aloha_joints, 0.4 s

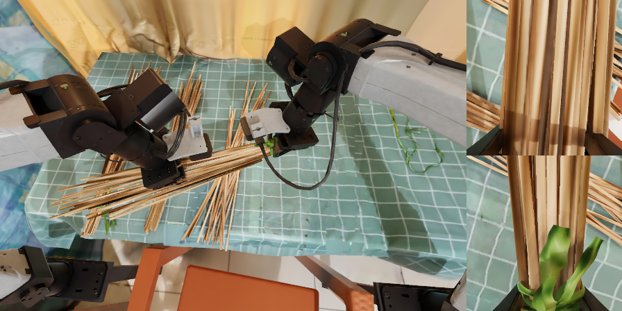R joints 42 123 114 -74 -17 -68, 296 -68 129, -12 30 -95, 94 35 -1, 35. L joints -47 95 77 -59 5 20, 229 138 130, 9 -23 -97, -92 -39 0, 47. Camera 61 -6 564, 43 6 -90, 7 -100 -4
[-0.815, 1.653, 1.341, -1.029, 0.086, 0.342, 0.48, 0.730, 2.152, 1.989, -1.296, -0.305, -1.183, 0.35]

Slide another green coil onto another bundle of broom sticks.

[-0.818, 1.651, 1.344, -1.031, 0.081, 0.342, 0.05, 0.731, 2.151, 1.991, -1.303, -0.299, -1.182, 0.68]
